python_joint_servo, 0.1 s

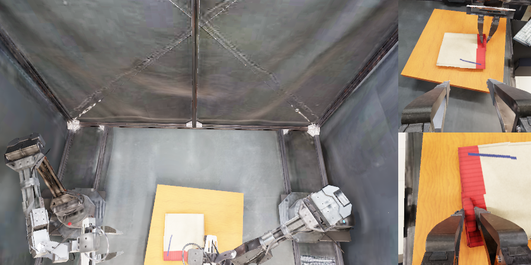R joints 29 10 20 -41 31 62, -171 -7 125, 3 63 -77, 100 -5 0, 10. L joints -66 -32 35 54 78 -84, -137 224 298, 14 -80 -58, -99 -16 -1, 50. Camera -214 -6 1243, 44 -1 -90, 1 -100 2
right.servo_j([0.513, 0.170, 0.345, -0.711, 0.542, 1.076])
right.gripper.move(0.010)
left.servo_j([-1.159, -0.565, 0.615, 0.946, 1.358, -1.465])
left.gripper.move(0.050)

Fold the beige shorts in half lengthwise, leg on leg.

right.gripper.move(0.000)
